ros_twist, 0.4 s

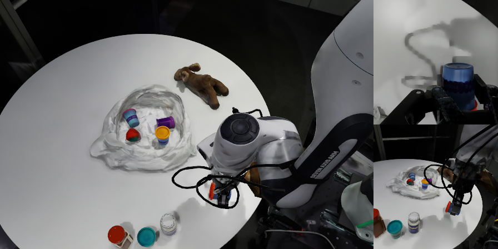R 365 171 77, 0 -1 -100, -38 92 0, 43. Camera 304 468 866, 28 -47 -84, -86 -51 0

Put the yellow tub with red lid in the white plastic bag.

twist: {linear: {x: 0.020, y: -0.003, z: 0.011}, angular: {x: 0.00, y: 0.00, z: 0.00}}
gripper: {position: 0.003}
